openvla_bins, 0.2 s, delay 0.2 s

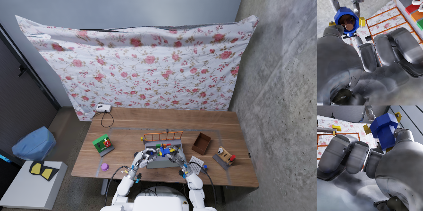R 56 306 1059, -89 -27 -36, 12 61 -78, 33, tips -53 -139 234, -51 -183 235, -22 -137 133, -3 -139 130, 16 -145 125. L -23 322 1058, 99 -11 6, -12 -62 78, 30, tips -75 143 221, -75 183 221, -35 144 124, -15 144 123, 4 153 118. Camera 1332, -2 -65 -76

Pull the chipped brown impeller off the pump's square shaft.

128 128 128 128 128 128 0 128 128 128 128 128 128 128 128 128 128 128 128 128 128 128 135 126 128 128 128 128 88 128 128 128 128 128 128 128 128 128 128 128 128 128 128 128
